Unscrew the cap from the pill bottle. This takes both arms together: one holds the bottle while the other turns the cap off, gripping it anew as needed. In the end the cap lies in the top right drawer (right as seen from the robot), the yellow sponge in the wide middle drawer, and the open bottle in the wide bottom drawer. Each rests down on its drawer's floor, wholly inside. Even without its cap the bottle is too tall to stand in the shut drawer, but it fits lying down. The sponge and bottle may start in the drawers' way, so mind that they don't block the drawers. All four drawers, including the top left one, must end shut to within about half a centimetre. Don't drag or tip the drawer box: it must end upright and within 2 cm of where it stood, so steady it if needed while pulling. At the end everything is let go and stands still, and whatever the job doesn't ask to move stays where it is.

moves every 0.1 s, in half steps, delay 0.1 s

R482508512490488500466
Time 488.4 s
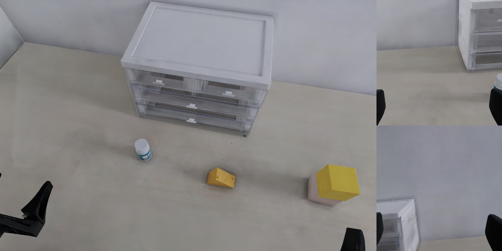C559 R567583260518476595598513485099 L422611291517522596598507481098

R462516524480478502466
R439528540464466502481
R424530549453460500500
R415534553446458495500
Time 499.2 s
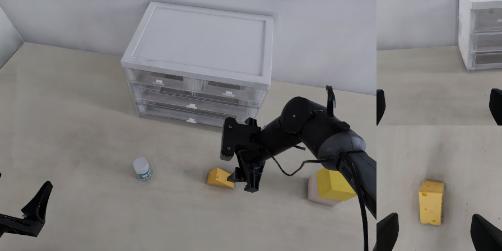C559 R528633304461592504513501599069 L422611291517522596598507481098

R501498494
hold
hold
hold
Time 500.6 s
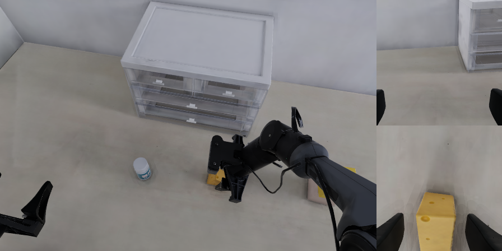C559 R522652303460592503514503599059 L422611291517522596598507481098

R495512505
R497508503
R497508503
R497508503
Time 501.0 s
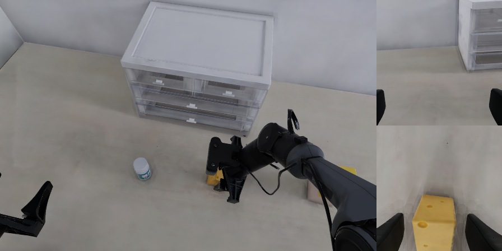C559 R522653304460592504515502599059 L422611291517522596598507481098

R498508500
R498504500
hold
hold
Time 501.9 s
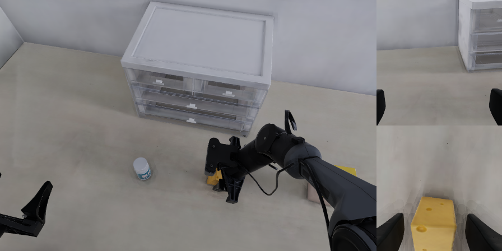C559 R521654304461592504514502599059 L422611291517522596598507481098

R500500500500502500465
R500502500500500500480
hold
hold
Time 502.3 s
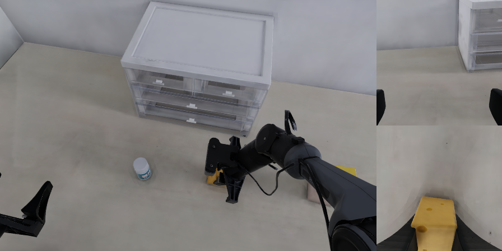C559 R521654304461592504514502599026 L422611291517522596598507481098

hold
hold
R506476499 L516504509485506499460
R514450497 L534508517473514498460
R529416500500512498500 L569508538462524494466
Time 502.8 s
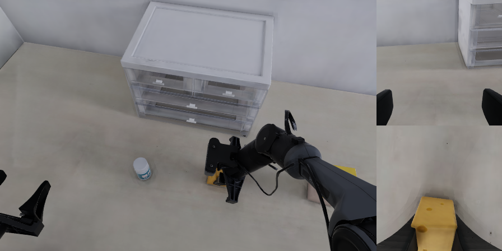C559 R521653304461592503514502599026 L423613291518528594598507479074

R544390507499526494500 L597504553457532491485
R552396516498544490500 L616502565463530487495
R555412519496556489500 L626504572469526488500
R555430519496564489500 L619506571479516488500
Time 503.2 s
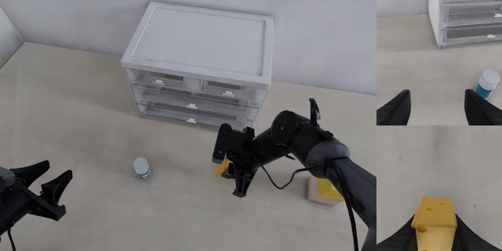C559 R526639304464593508530504595026 L438617299534550580592498462050

R555434519498568488500 L613506568488510490500
R556436521500568490500 L608504565496504493500
R540452516503546493500 L578500549502498498500
R540450516503548493500 L581504554
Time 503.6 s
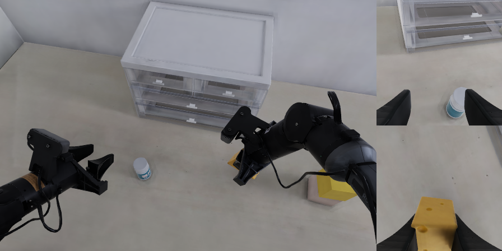C559 R533631306473595516562504579026 L457620308542556571589490455050

R543446518505552495500 L593508564505490503500
R552436522507564496500 L613510572509490504500
R554432523509568496500 L618512575514482507500
R554432523512570498500 L616514576516478507500
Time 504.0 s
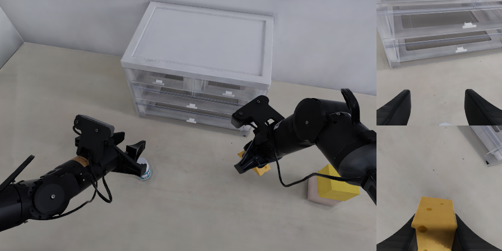C559 R539623308482595524585502553026 L476623320537555575591495458050

R554434523512570499500 L614514576516470507500
R554434521515568501500 L611514573515466505500
R547442519515556501500 L592512560513468501500
R540448516513546501500 L573512548510470500500
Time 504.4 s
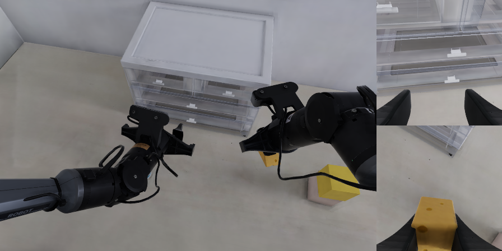C559 R545616311493594533598501519026 L494626332523549584596501473050

R529462512510528500500 L541506528506482501500
R521470510508514498500 L519500512502490500500
R516476507507506496500 L505498503
R514478507505504497500 L504496499
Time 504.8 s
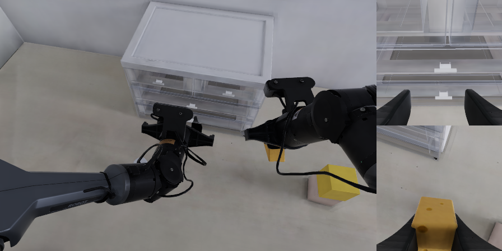C559 R547614311495593535600502508026 L499628336516548586598502481050

R514478507505502497500 L504498499
R513478505505502497500 L506498499
R511482504505502497500 L504498499
R507490503 L504498499
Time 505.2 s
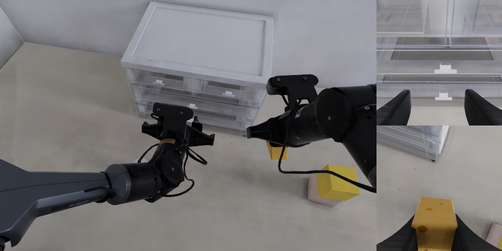C559 R548612312496593537600501508026 L499627336516547587598502481050

R502496502
hold
hold
hold
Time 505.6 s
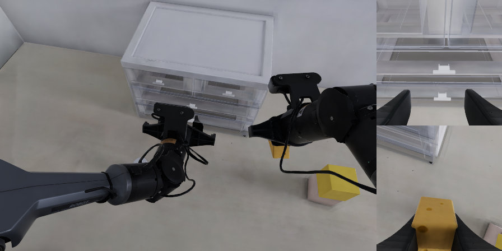C559 R549611312497593538600500507026 L499627336516547587598502481050

L507508515
L514514530
L520520547
L522524557
L517524554
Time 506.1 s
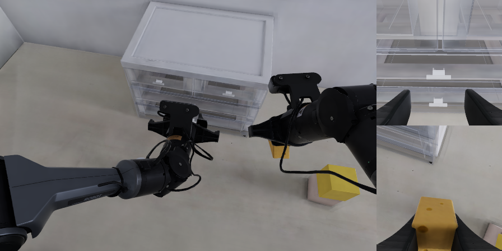C559 R549611312497593538600500507026 L502630340515547587598501482050

L511520545
L506512527
L505504515
L504500507
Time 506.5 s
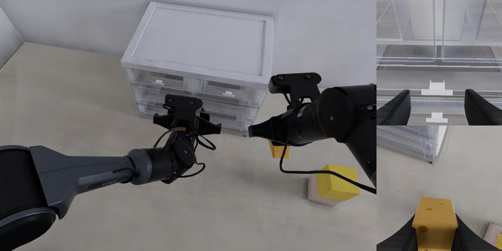C559 R549611312497593538600500507026 L504633346514548587599501483050

L503498505
L503500503
L503500503
hold
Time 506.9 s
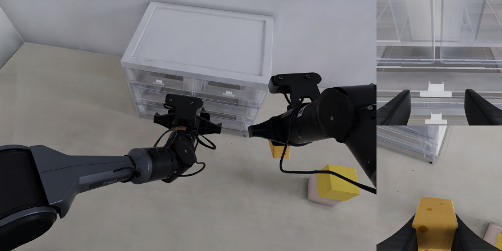C559 R549611312497593538600500507026 L504633347515548587598502482050

hold
hold
hold
hold
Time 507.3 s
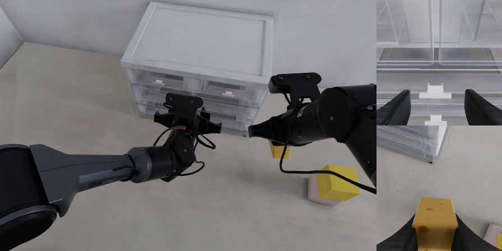C559 R549611312497593538600500507026 L504633347516548586598502481050

hold
L500500500500498500472
L500500500500498500472
L498498500500498500485
L500500500500500500494
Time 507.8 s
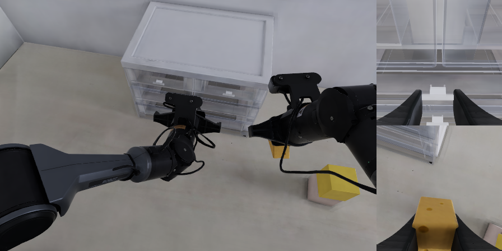C559 R549611312497593538600500507026 L504633347515548587598502482029

L500500500500500500494
L500500498500500500494
L498500480500500500504
L494500462
L485502430
L482502404
R476500513 L478502386
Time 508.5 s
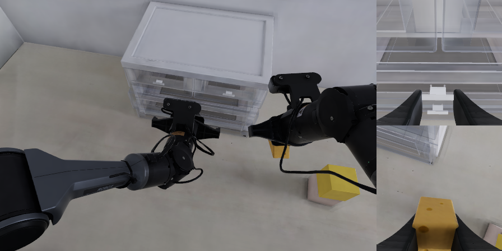C559 R549611312497593538600500507026 L503633342515548587598502482029

R454500524502498500500 L477500380
R423500541504496499500 L477500382
R402506547 L478500386
R391508554504500499500 L482498406
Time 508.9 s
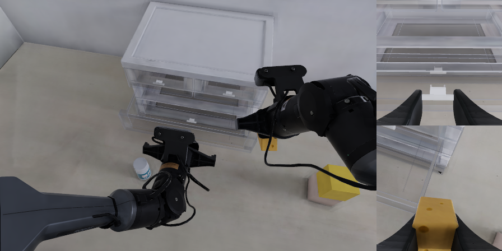C559 R538610318497591541600500509026 L499633322515547587598502482029

R389510554504502501500 L486498423
R416544540498504500500 L490496453
R444576526492504500500 L494496473
R478600511487504497500 L497496486
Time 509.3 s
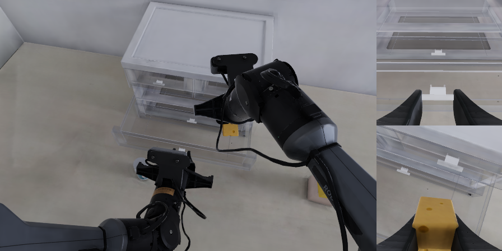C559 R522614326496590543600500509026 L497633314515547587598502482029

R493608506487502497500 L498496490
R500594500491502498500 L498496490
R502580498493500497500 L498496490
R503552495 L498496492
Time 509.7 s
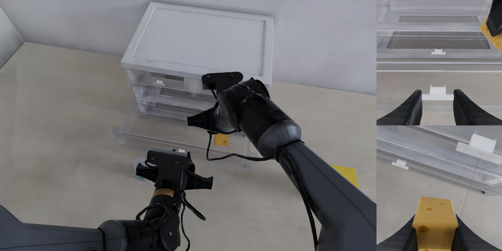C559 R521628327497592539600500508026 L497633313515547587598502482029

R503532495 L499496494
R503520495 L500496498
R501516496
R503516493 L500496500
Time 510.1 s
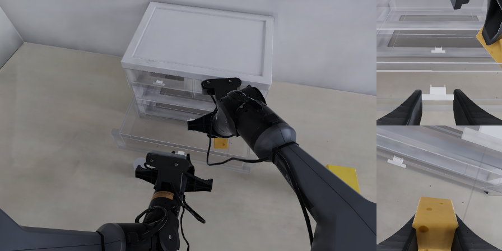C559 R521630327497592539600500508026 L497633312515547587598502482029

R503516493
R503516493
R501512496
R502506498
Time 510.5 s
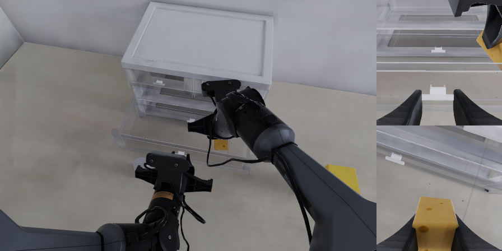C559 R521631326498592538600499508026 L497633312515547587598502482029

hold
hold
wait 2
R500498500500500500526
R500498500500500500526
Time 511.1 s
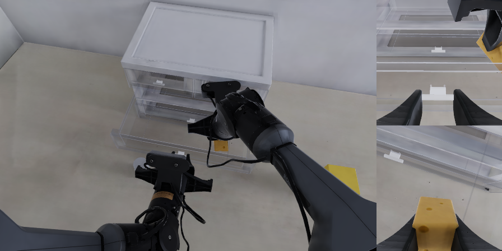C559 R521632326498593538600499508037 L497633312515547587598502482029

R500500500500500500515
hold
hold
hold
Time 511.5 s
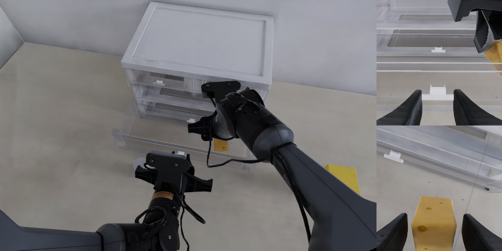C559 R521632326498593538600499508052 L497633312515547587598502482029

hold
R500474500502500502500
R500450502504500501500
R500414502508500500500
R498382502511500502500
R527384490511498502500 L504498518
R554400476508496500500 L507498531
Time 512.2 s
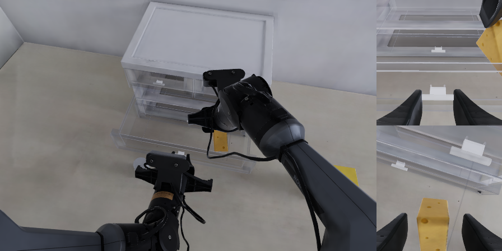C559 R522620326498591541600499507052 L497633312515547587598502482029

R586438461 L512498559
R606470451 L517498582
R611490446 L521498600
R606492451 L523498610
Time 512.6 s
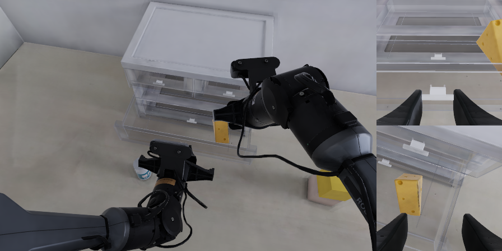C559 R536610321499590543600498508052 L498633320515548586598502482029

R586490463503500503500 L524498612
R568488471505500503500 L524498612
R536490484 L520500596
R515492493 L518500584
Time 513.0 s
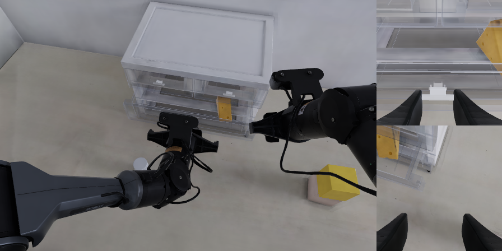C559 R550609314499590543600498507052 L502633336515548586598502482029

R502492500 L514502565
R498492500 L511502551
R498492500 L507504533
R498492500 L505504522
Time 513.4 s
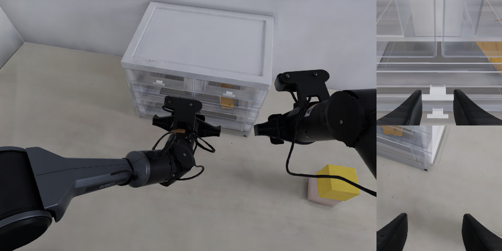C559 R551609314498590543600498508052 L504633345515548586598502482029

R500494500 L505504513
L504504511
L504504511
L502504508
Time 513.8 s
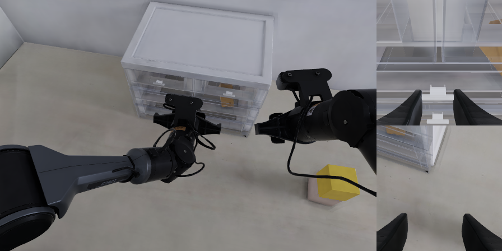C559 R551608314497590544600499508052 L504633347515548587598502482029

L501504504
L502504502
hold
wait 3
L500502500500500500522
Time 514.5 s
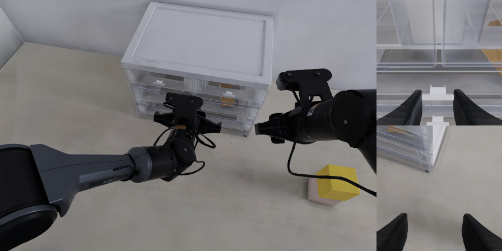C559 R551608314497590544600499508052 L504633347515548587598502482029

L500502500500500500522
L500504500500498498513
L494508499
L494508499
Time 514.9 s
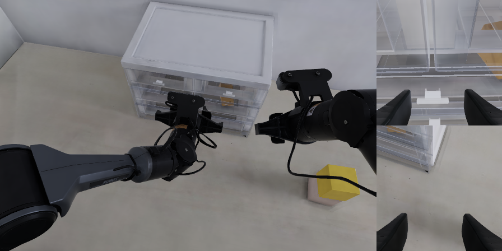C559 R551608314497590544600499508052 L505632347516547587598503480049

L494508499
L494508499
R471506498498494500513 L489494476
R444510496496486501513 L483480450
R406518491492476500507 L443474445501506504500
